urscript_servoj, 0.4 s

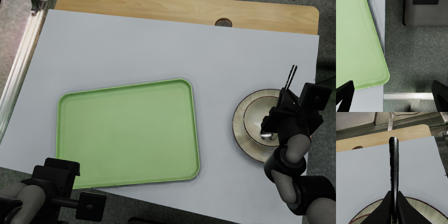R joints -46 38 -79 -68 92 -24 11, 585 -232 88, 90 9 -42, -1 -97 -23, 7. L joints -54 73 -75 -142 -7 58 -58, 296 178 160, -2 0 -100, -100 0 2, 89. Camera 349 -105 717, 25 19 -95, 16 -98 -15
servoj([-0.8018, 0.6679, -1.3704, -1.1825, 1.6112, -0.4209, 0.1934]) # right
rq_move(237) # right
servoj([-0.9390, 1.2798, -1.3075, -2.4792, -0.1194, 1.0169, -1.0171]) # left
rq_move(3) # left

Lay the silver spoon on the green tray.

servoj([-0.9853, 0.7500, -1.3787, -1.3374, 1.7418, -0.1267, 0.1745]) # right
rq_move(249) # right
